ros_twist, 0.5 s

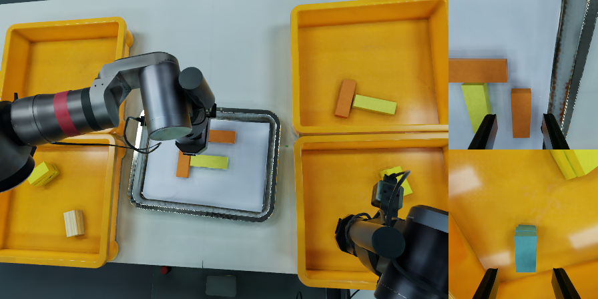R 92 -369 81, 0 0 -100, -29 -96 0, 53. L 309 -35 56, 0 0 -100, 100 -8 0, 46. Camera 154 -198 720, 17 16 -97, 3 -99 -15

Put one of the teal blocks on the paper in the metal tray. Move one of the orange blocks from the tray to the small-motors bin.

right_twist: {linear: {x: -0.002, y: -0.001, z: -0.044}, angular: {x: 0.00, y: 0.00, z: -0.01}}
right_gripper: {position: 0.054}
left_twist: {linear: {x: 0.002, y: -0.004, z: -0.043}, angular: {x: 0.00, y: 0.00, z: 0.00}}
left_gripper: {position: 0.047}
